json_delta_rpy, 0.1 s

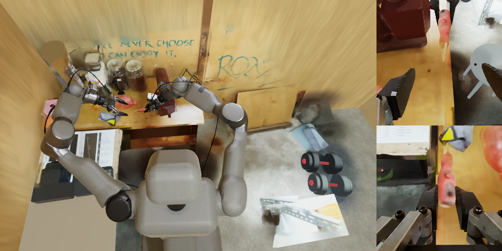R 576 196 166, -2 71 -70, 100 4 0, 21. L 569 302 184, 6 -73 -68, -100 -10 2, 74. Camera -155 -30 1235, 50 -2 -87, -3 -100 1

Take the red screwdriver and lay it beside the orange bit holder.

{"right": {"position": {"x": -0.2, "y": 3.0, "z": 0.0}, "rotation": {"roll": 0.0, "pitch": 0.1, "yaw": 0.9}, "grip": 0.00}, "left": {"position": {"x": -0.5, "y": -2.7, "z": 0.8}, "rotation": {"roll": -0.2, "pitch": 0.0, "yaw": -0.4}, "grip": 0.74}}
